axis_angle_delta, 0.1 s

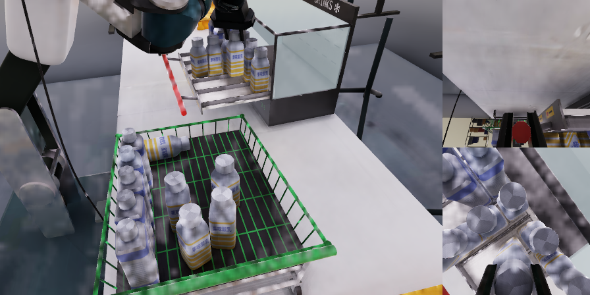R 418 -85 266, 21 31 -93, 84 -55 1, 36. L 204 201 130, 3 -57 -82, 100 6 0, 15. Camera 195 -957 575, 15 76 -63, 98 -21 -3

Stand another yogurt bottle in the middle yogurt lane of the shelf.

right position: 0.0 0.0 -2.3; rotation: -0.20 0.98 0.04 0.4; gripper: 0.0
left position: 0.0 0.0 0.0; rotation: 0.69 0.71 -0.12 0.1; gripper: 0.0
